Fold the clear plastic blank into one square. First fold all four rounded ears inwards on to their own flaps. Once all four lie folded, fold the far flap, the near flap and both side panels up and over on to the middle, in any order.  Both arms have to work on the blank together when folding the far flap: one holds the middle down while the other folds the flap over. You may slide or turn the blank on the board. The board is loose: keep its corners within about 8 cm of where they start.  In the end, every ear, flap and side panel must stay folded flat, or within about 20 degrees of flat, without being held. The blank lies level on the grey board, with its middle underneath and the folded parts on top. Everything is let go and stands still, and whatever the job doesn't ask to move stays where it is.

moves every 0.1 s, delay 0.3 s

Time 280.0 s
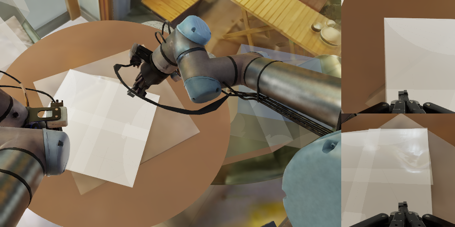C562 R498669352456589494516514598000 L457670300541590490523500597001

hold
R503497500500500500540 L499496496500500501540
R507492500500500500540 L499491493500500501540
R510487500500500500540 L498487490500500501540
R513483500500501500540 L497484487500500500540
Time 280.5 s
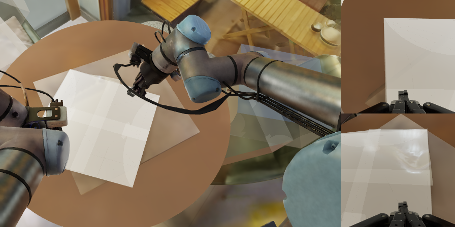C562 R498669352456589494516514598000 L457670300542590490523500597001

R514482499500500500540 L497483486500500500540
R514481499500500500540 L496482485500500500540
R515481498500500500540 L496482485500500500540
R515481498500500500540 L496481485500500500540
